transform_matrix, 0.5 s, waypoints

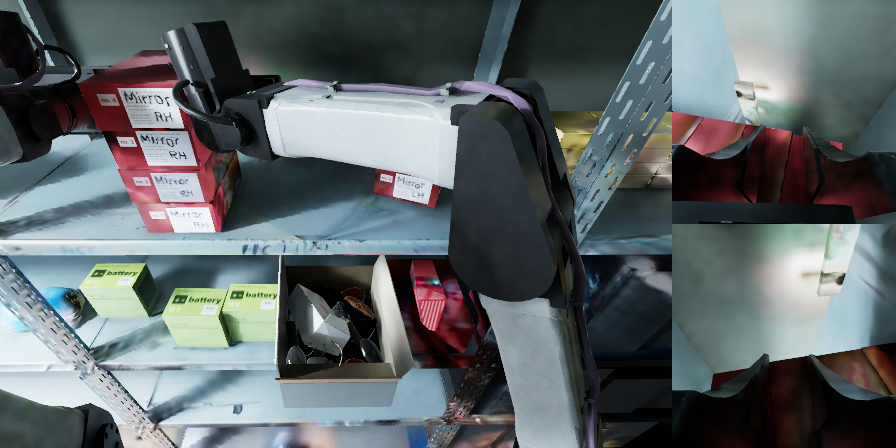R 451 147 148, 98 -4 -19, -19 -1 -98, 39. L 447 302 161, 98 2 -19, 19 0 98, 38. Camera -94 -2 338, 78 -2 -63, -2 -100 1
right matrix: -0.033 -0.194 0.980 0.451 -0.999 -0.010 -0.036 0.147 0.017 -0.981 -0.194 0.148; gripper: 0.039
left matrix: -0.019 0.185 0.983 0.447 1.000 0.003 0.019 0.302 0.001 0.983 -0.185 0.161; gripper: 0.038

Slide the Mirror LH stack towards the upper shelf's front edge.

right matrix: -0.007 -0.191 0.982 0.444 -1.000 -0.004 -0.008 0.139 0.005 -0.982 -0.191 0.155
left matrix: 0.008 0.185 0.983 0.444 1.000 -0.002 -0.008 0.307 0.000 0.983 -0.185 0.159; gripper: 0.039
